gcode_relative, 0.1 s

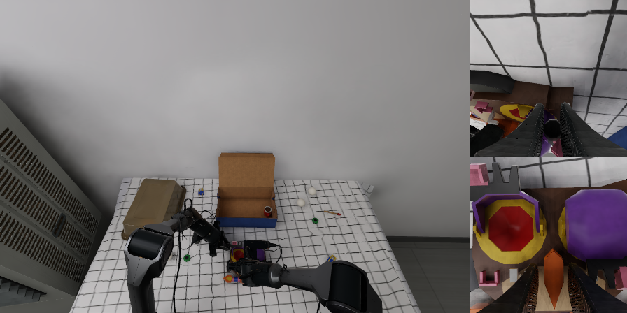R 207 0 49, 38 -1 -93, -4 -100 -1, 23. L 280 87 41, -14 -60 -79, 99 -4 -15, 13. Camera -67 48 936, 69 1 -73, 1 -100 0

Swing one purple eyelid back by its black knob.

T1 G91 G1 X-2.1 Y-0.2 Z11.6 A0.0 B-0.1 C-0.4 S27.0
T2 G91 G1 X0.6 Y0.2 Z0.1 A0.0 B0.0 C0.0 S6.8
